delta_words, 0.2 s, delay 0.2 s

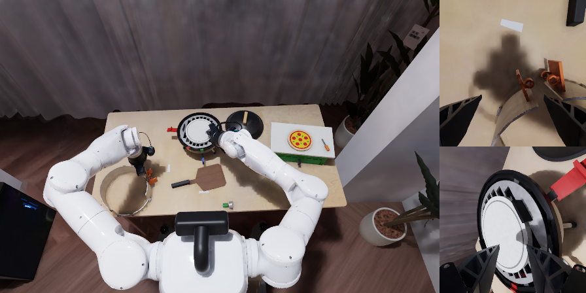R -60 1069 667, -49 66 58, 43 76 -50, 35. L -370 1139 545, 0 100 -1, 29 -1 -96, 80. Camera 1224, -1 87 50, 100 1 0

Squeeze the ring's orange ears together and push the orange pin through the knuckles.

R right 11 up 18 near 12 tipnear 1 tipright 1 open 1 L right 0 open 1
